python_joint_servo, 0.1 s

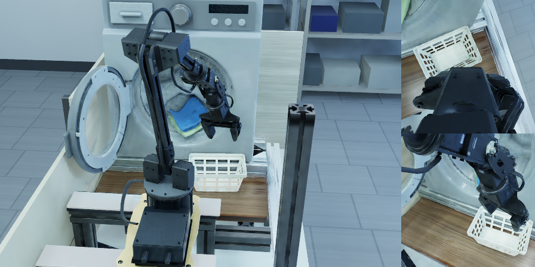R joints -19 -15 50 -10 34 7, 225 -98 182, 27 -22 -94, -34 -93 12, 52. Camera -804 -132 741, 88 8 -48, 9 -100 0
arm.servo_j([-0.333, -0.255, 0.868, -0.170, 0.600, 0.118])
arm.gripper.move(0.052)

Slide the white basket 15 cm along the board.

arm.servo_j([-0.382, -0.200, 0.828, -0.070, 0.612, -0.049])
arm.gripper.move(0.032)
